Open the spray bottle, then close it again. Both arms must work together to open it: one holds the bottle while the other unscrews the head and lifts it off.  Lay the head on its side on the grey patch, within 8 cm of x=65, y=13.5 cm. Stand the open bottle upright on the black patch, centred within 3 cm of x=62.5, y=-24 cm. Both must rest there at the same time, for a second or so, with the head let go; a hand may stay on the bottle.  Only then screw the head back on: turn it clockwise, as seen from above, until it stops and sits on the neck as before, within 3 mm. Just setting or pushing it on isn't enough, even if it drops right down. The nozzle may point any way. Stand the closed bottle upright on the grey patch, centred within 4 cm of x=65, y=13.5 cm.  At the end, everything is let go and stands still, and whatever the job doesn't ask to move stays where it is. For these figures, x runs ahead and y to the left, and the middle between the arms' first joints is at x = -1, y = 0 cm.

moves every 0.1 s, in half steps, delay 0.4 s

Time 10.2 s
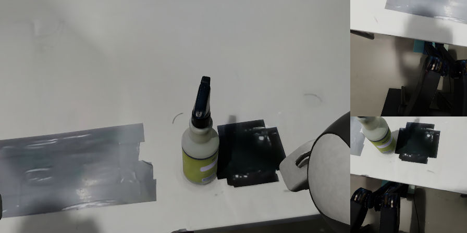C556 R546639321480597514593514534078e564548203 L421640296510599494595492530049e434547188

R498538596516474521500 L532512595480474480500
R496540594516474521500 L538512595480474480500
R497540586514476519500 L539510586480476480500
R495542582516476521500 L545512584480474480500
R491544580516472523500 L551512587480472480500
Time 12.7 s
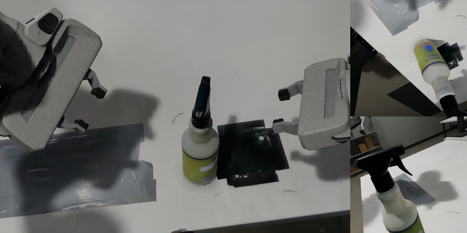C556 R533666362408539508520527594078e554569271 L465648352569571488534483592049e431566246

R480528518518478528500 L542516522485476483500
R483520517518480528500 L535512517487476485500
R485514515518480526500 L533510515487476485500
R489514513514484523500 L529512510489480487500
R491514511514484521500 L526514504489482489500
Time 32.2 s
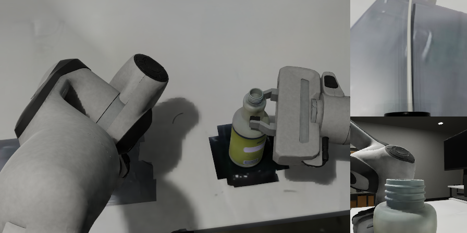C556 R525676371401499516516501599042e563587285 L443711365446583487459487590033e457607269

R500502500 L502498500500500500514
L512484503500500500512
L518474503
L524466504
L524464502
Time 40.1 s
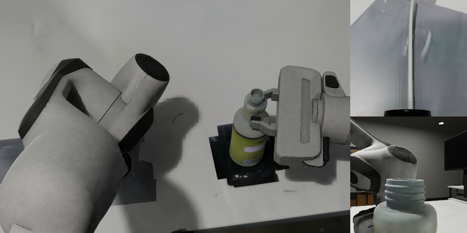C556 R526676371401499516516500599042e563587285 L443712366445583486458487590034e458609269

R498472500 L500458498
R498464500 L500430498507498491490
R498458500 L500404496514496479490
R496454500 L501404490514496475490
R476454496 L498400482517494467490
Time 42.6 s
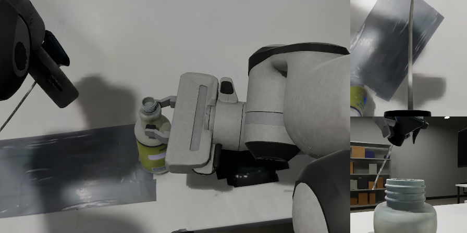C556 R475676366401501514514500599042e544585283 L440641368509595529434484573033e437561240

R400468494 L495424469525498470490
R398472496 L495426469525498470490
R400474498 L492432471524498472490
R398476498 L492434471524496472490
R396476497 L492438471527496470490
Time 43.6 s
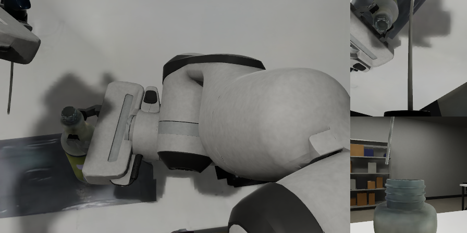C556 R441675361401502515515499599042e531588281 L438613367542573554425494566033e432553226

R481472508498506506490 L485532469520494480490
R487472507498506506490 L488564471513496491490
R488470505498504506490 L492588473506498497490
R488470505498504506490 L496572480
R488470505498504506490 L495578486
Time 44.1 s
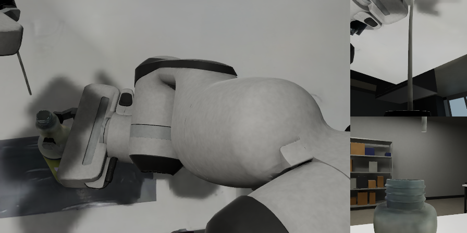C556 R434676361401503514514499599042e527591281 L436608366553553566422501562033e432552223

R488470505498504506490 L495582490
R488470503498504506490 L495592490504496504490
R488470503498504506490 L493576489504496504490
R490474503498504506490 L493582491
R492478501498504504490 L493584491
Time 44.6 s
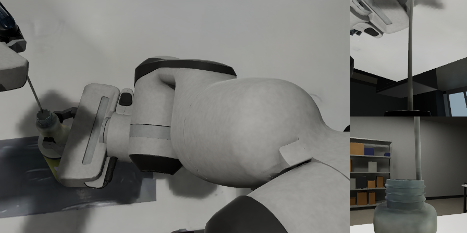C556 R434676361401502514514499599042e527591281 L436622364555550567422502562033e431553225

R494480501498504504490 L493592491
R494480501498504504490 L493578491
R494482501498504504490 L493574491
R494482501498504504490 L493564491
R494482501498504504490 L493558491
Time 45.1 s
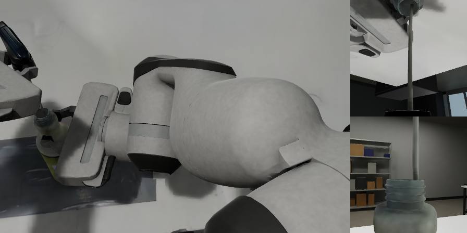C556 R433675361401502515515499599042e527591281 L436637364555549568422502562033e431555231

R492482501498504504490 L493552491
R492482501 L493544491
R494482500 L493538493
R496484502 L495530494
R498486502 L495526494
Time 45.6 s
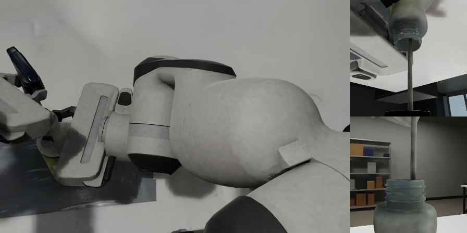C556 R433675362401502515515499599042e527591281 L436648364554550567422502562033e430558236

R498486502 L495518494
R498486502 L494518496
R498488502 L494520496
R498490502 L494520496
R498490500 L494518496
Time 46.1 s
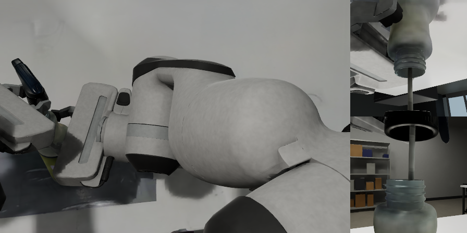C556 R432675361401501516516500599042e527591281 L436654363554550567422501562033e430560239

R498492500 L494512496
R500492500 L494508498
R500492502 L494504498
R500492502 L494504498
R500492500 L494504498
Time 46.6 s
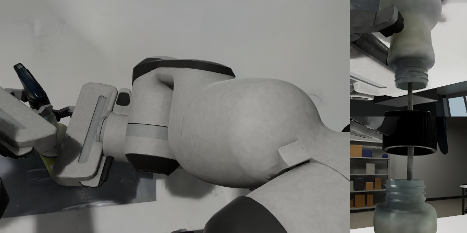C556 R432675361401501516516500599042e527591281 L436656363554550567421501562033e429561240

R498492500 L494504498
R498492500 L494504498
R498492500 L494504498
R500492500 L496504496
R500492502 L498504496
R500492500 L500502496
R500492500 L500502496
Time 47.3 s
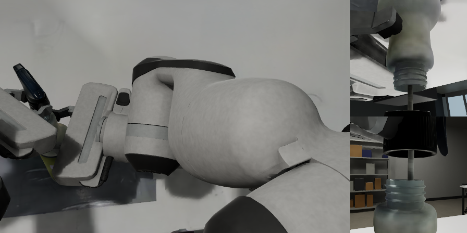C556 R432675361401501516516500599042e527591281 L435656363554549568421500562033e429561240

R500494500 L498502496
R500494500 L498502496
R500494500 L498502496
R500494500 L500502496
R500494500 L500502496
R500494500 L500502496
R500494500 L500502496
R500496500 L500500496
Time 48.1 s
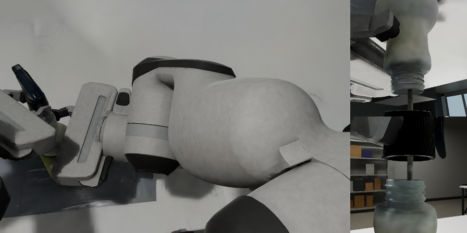C556 R432675362401501516516500599042e527591281 L435657363553550569421500561033e429561240

hold
hold
hold
L498512498
L496522500
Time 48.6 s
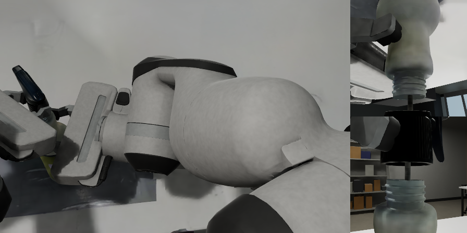C556 R432674362401500517517500599042e527591281 L435657363553550569421500561033e429561240

L494528500
R502502498 L496530502
R502504498 L498528502
R502506500 L500530502
R502508502 L502534502
R504510502 L502532504
R504514504 L504528504
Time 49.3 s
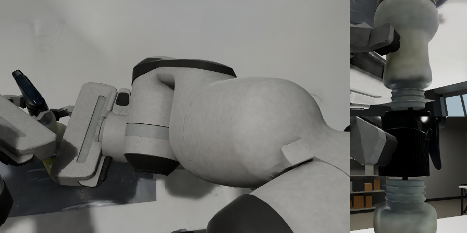C556 R432675361401501517517500599042e527591281 L434660362552550569420499560033e428562241

R504512504 L503518506
R504512504 L503510506
R503508506 L503504506
R503506506 L503502506
R503506506 L503502506
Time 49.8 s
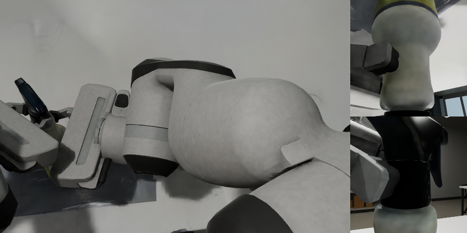C556 R432675361401501517517500599042e527591281 L434665362552551569420499560033e428563243

R503506506 L501502506
R503506506 L501502506
R502506504 L501502506
R500504504 L500500504
R500504504 L500500504
R500504504
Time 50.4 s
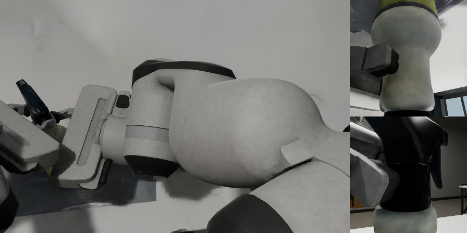C556 R432676361401501517517500599042e527592282 L434665362552550569421500561033e428564244

R500504502
R500504502
R500504502
R500504502
R500504502
R500504500
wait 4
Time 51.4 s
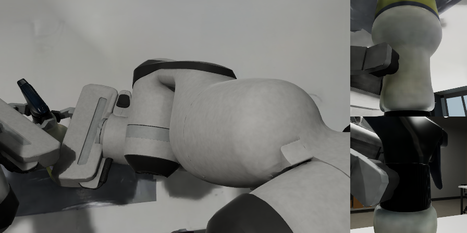C556 R432676362401500517517500599042e527592282 L435665363553550569421500561033e428564244

R500504498498492500490 L498500500498516500490
R500504498498486500490 L500502498498532500490
R498504498498482500490 L498502498498546500490
R496504498498478498490 L496506498496550500490
R496504498496476498490 L496504498496552500490
R498504498496476496490 L498504500496552502490
R498504500496476496490 L498504500496552502490
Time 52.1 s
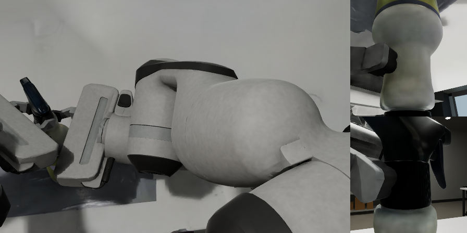C556 R433676362401499514514499599042e527593283 L435665362561549562429499571033e426565245

R498504500496476496490 L498504502496552502490
R498504500494476496490 L498504502496552502490
R498504500494476496490 L498502502496554502490
R498504502494474496490 L498502502496554502490
R498504502494474496490 L498502502496556502490
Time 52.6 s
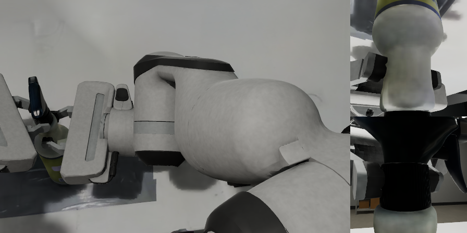C556 R432676361400499501501498600042e527596284 L435665362578549538457498590033e422570250

R498504502494474496490 L498502504496556504490
R498504502494476496490 L498502504496558504490
R498504504494476496490 L498502504498558504490
R498504504494476496490 L498502504498558504490
R498504502494480496490 L498502502498544504490
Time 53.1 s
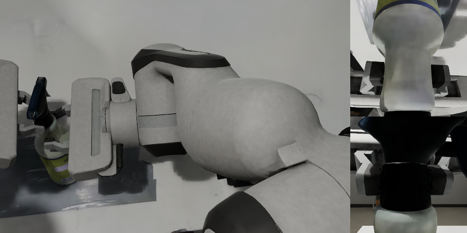C556 R432676360401499488488497599042e527600286 L435665361587549511488499599033e418578256

R498504500495484494490 L500504500498532504490
R498504498497488494490 L502504498500520504490
R498504496497490494490 L502504494500514504490
R499504494497490494490 L503504492500512506490
R499504492497490494490 L503504492498512506490
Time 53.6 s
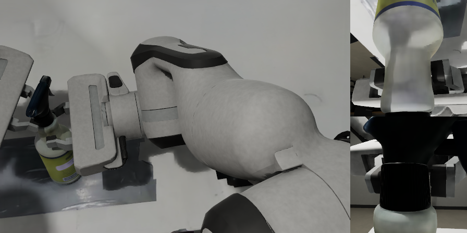C556 R433676361402498479479499598042e527604287 L435665362587548488514499599033e415588263

R499504492497490494490 L503504490498512506490
R499504492497490494490 L503504490498512506490
R499504492497490494490 L503504490498510506490
R499504492497490494490 L505504490498510506490
R499504492497490492490 L505504490498510506490
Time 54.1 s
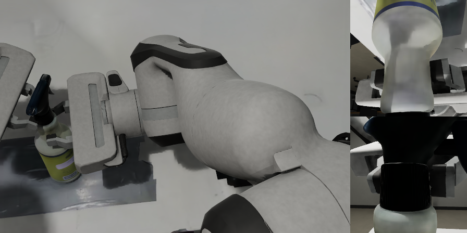C556 R432676362402497479479499598042e527606287 L435665362587548487516499599033e415591264

R499504492497492494490 L505504490500510506490
R499504492498494496490 L505504490500510506490
R501504492496496496490 L507504493500510506490
R501504492496496496490 L507502493498508504490
R501504492496496496490 L507502493498508504490
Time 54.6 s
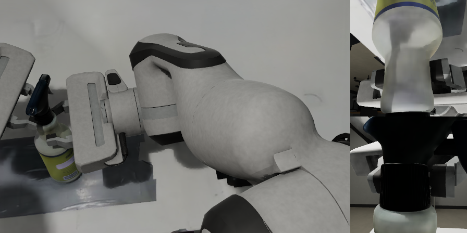C556 R432676362403499477477499597042e527606288 L434665362587548486516499599033e415591264

R501504492496496496536 L507502493498508504514
R499504492496496496536 L507502493498508504514
R498502496498498498528 L504502496500506504513
R498494500502500500506
R498490502 L502500504
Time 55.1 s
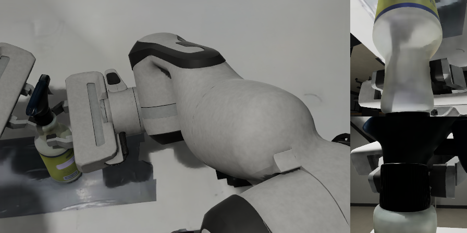C556 R432676361403499476476500597050e527606288 L434665362586548485518500598033e415591264

R498488502 L501500506
R498488502 L501500506
R498488502 L501500506
R513488509 L487492511
R529488516 L472484518
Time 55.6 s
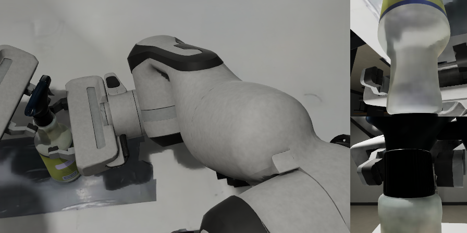C556 R432678360403500475475502597078e527607288 L435666361586548482520500598046e414591264

R556488521 L452468522
R572488522 L438460521
R579486521 L436460521
R561484513 L453472516496496504500
R557458509 L463454515496496504524
R556432505 L467430515496498504524
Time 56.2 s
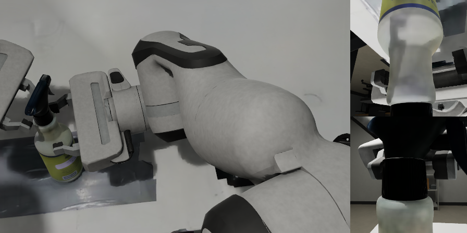C556 R437677363403501475475500597078e528607288 L431662362585549482522498598046e413593264

R542436499 L477440514496498504514
R533450493 L485458513496498506500
R521470488 L493482507496498504500
R513486483 L500498506494498503500
R509494483 L500502504494498503500
